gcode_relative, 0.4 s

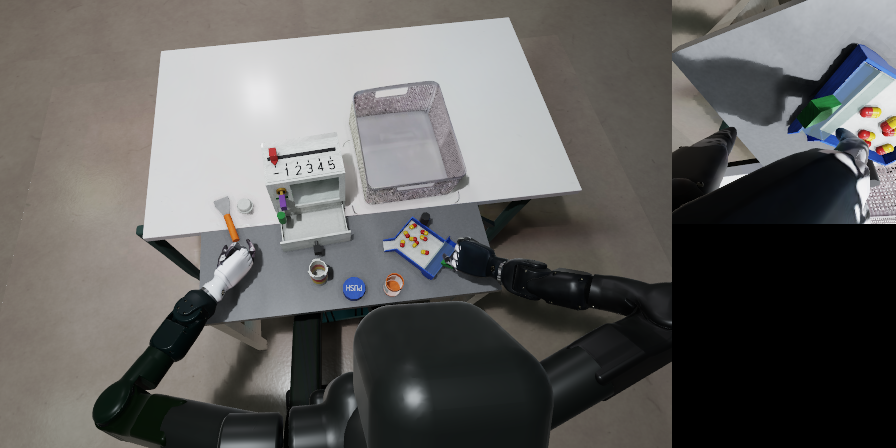R 362 -284 75, 33 -15 -93, 30 95 -5, 83, tips -15 61 175, -15 158 182, -23 96 122, -42 99 120, -60 102 115. L 457 318 68, 90 20 -38, 22 -98 2, 51, tips -4 88 170, -7 155 180, 4 105 117, 24 109 118, 42 111 116. Camera 63 58 1043, 40 -1 -91, -8 -100 -2

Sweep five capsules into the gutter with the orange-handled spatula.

T1 G91 G1 X0.0 Y0.0 Z0.0 A-0.1 B0.1 C0.0 S87.7
T2 G91 G1 X33.9 Y18.5 Z-7.1 A1.1 B0.1 C3.7 S48.2
